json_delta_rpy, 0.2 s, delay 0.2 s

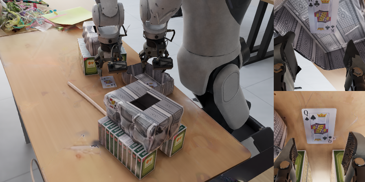R 331 -133 62, -2 -4 -100, 96 -29 -1, 65. L 194 -24 99, -9 -3 -100, 90 -44 -7, 61. Camera 745 679 630, -46 -67 -58, -84 53 5

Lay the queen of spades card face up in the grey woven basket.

{"right": {"position": {"x": -1.7, "y": 1.3, "z": -0.1}, "rotation": {"roll": 0.1, "pitch": 0.1, "yaw": 0.2}}, "left": {"position": {"x": 0.3, "y": 5.2, "z": 1.7}, "rotation": {"roll": 0.0, "pitch": -0.1, "yaw": 0.4}, "grip": 0.50}}
